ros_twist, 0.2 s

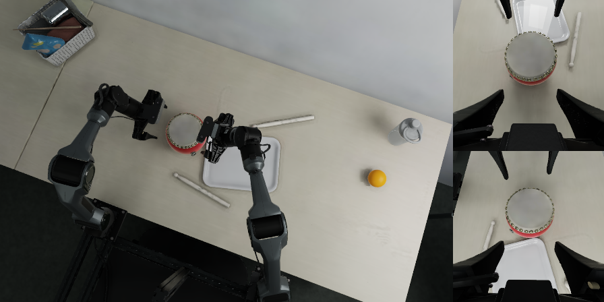R 373 56 124, -2 53 -85, 100 1 -2, 100. L 363 239 123, 10 -48 -87, -99 -10 -5, 100. Camera 120 -106 1387, 18 8 -98, 37 -93 0

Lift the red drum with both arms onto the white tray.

right_twist: {linear: {x: -0.008, y: 0.016, z: -0.104}, angular: {x: 0.00, y: 0.00, z: 0.00}}
right_gripper: {position: 0.100}
left_twist: {linear: {x: 0.008, y: -0.004, z: -0.105}, angular: {x: 0.01, y: 0.10, z: 0.02}}
left_gripper: {position: 0.100}
